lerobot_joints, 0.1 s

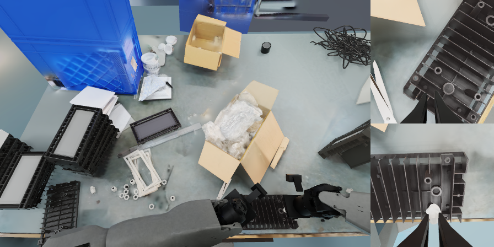R joints -17 -78 69 125 -116 -28 -54, 260 -310 91, 2 0 -100, 1 -100 0, 11. L joints 15 26 -76 -112 53 52 -37, 278 -149 80, 29 -44 -85, -81 -58 2, 9. Torso joints -102. Base. Head 0 58. Camera 160 62 819, 53 1 -85, 2 -100 0
{"right_j1.pos": -17.4, "right_j2.pos": -78.1, "right_j3.pos": 68.5, "right_j4.pos": 125.2, "right_j5.pos": -116.1, "right_j6.pos": -27.7, "right_j7.pos": -54.2, "right_grip.pos": 12, "left_j1.pos": 15.4, "left_j2.pos": 25.9, "left_j3.pos": -75.6, "left_j4.pos": -111.8, "left_j5.pos": 53.1, "left_j6.pos": 52.1, "left_j7.pos": -37.2, "left_grip.pos": 10, "t1.pos": -101.7, "forward.pos": 0.0, "left.pos": 0.0, "turn_left.pos": 0.0, "pan.pos": 0.0, "tilt.pos": 58.2}

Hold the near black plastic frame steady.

{"right_j1.pos": -17.4, "right_j2.pos": -77.4, "right_j3.pos": 68.6, "right_j4.pos": 124.3, "right_j5.pos": -116.0, "right_j6.pos": -28.1, "right_j7.pos": -54.5, "right_grip.pos": 6, "left_j1.pos": 19.3, "left_j2.pos": 25.8, "left_j3.pos": -80.4, "left_j4.pos": -111.0, "left_j5.pos": 58.5, "left_j6.pos": 51.3, "left_j7.pos": -40.8, "left_grip.pos": 10, "t1.pos": -101.7, "forward.pos": 0.0, "left.pos": 0.0, "turn_left.pos": 0.0, "pan.pos": 0.0, "tilt.pos": 58.2}
